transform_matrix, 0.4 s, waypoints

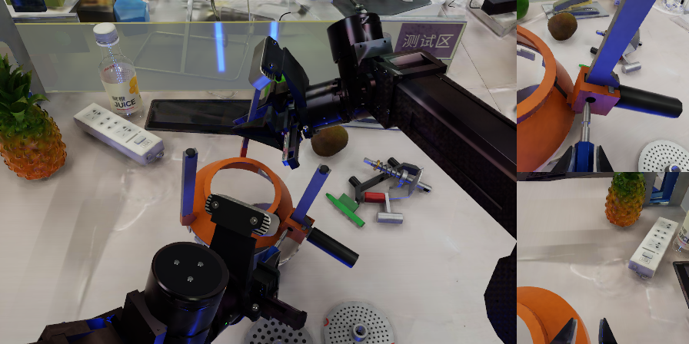R 502 -9 192, 12 90 -42, 99 -13 0, 14. L 333 -41 139, 73 -53 -43, -54 -83 12, 12. Camera 71 -26 604, 65 -1 -76, -1 -100 0
right matrix: 0.052 0.992 0.115 0.502 0.419 -0.126 0.899 -0.009 0.907 0.002 -0.422 0.192; gripper: 0.014
left matrix: 0.424 -0.537 0.729 0.333 -0.144 -0.835 -0.532 -0.041 0.894 0.121 -0.431 0.139; gripper: 0.012

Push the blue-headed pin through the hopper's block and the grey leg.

right matrix: 0.050 0.992 0.117 0.502 0.419 -0.127 0.899 -0.009 0.907 0.004 -0.422 0.192; gripper: 0.000
left matrix: 0.450 -0.511 0.733 0.334 -0.141 -0.850 -0.507 -0.043 0.882 0.125 -0.454 0.142; gripper: 0.000
